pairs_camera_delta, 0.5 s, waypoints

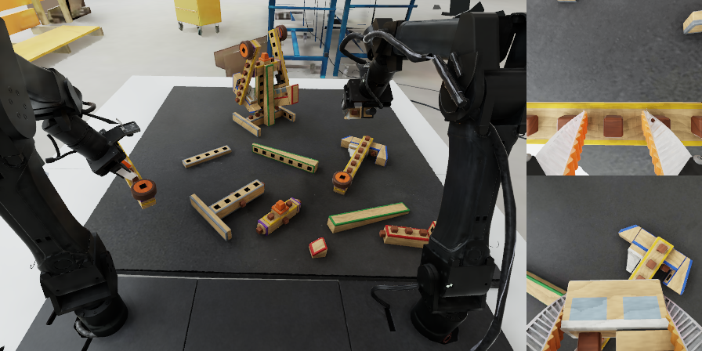R 261 -178 775, -1 36 93, 100 -3 2, 63. L -325 -15 679, 30 46 84, 61 59 -54, 41. Camera 557, 1 -77 -64

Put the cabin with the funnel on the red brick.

R: position x=+24 y=+36 z=-68 rotation rx=-11.6 ry=+1.4 rz=+1.0 grip=-12 | L: position x=+0 y=+0 z=+0 rotation rx=+0.0 ry=+0.1 rz=+0.0 grip=+5
